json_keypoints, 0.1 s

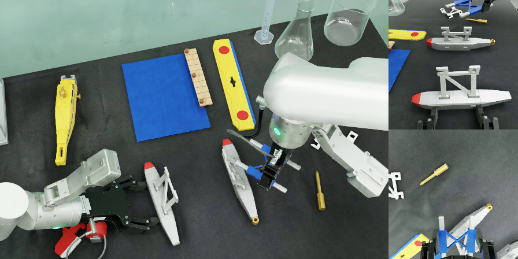R 426 -155 105, 8 -4 -100, -68 73 -8, 60. L 452 71 17, 11 -82 -56, -99 -13 0, 65. Camera 98 64 821, 51 -12 -85, -23 -97 0
{"right": {"points": [416.5, -150.8, 224.7, 453.4, -184.5, 108.5, 399.1, -125.7, 101.9]}, "left": {"points": [438.8, 169.9, 83.4, 409.4, 65.7, 16.4, 493.7, 76.4, 16.7]}}

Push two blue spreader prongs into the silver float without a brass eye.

{"right": {"points": [418.0, -130.4, 236.9, 446.1, -151.7, 120.5, 414.8, -127.2, 115.4]}, "left": {"points": [438.7, 170.2, 83.4, 410.0, 65.9, 16.7, 493.0, 76.4, 17.0]}}
